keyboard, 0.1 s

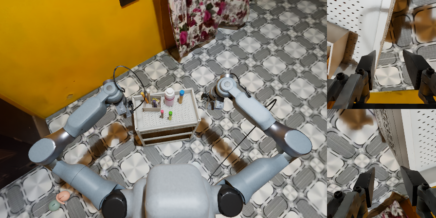R 250 996 513, -14 95 28, -98 -17 7, 36. L -218 994 440, 9 99 14, -92 13 -38, 36. Camera 1499, -1 91 41, 100 1 0

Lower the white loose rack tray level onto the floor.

R> a4 f1 w1 q1 l1 x1 L> d2 w2 e1 j1 x1
